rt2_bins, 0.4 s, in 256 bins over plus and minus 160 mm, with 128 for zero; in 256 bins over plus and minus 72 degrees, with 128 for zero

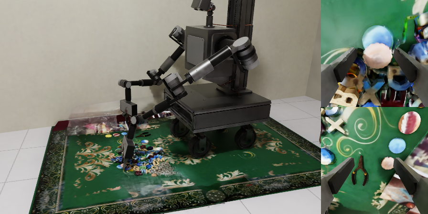R 460 -283 113, 0 0 -100, 35 -94 0, 55. L 599 111 22, 27 -3 -96, -9 -100 0, 51. Camera 904 1614 945, -32 -88 -34, -94 34 0

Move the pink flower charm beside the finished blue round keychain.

0 128 128 128 128 128 128 88 131 126 129 129 126 127 95
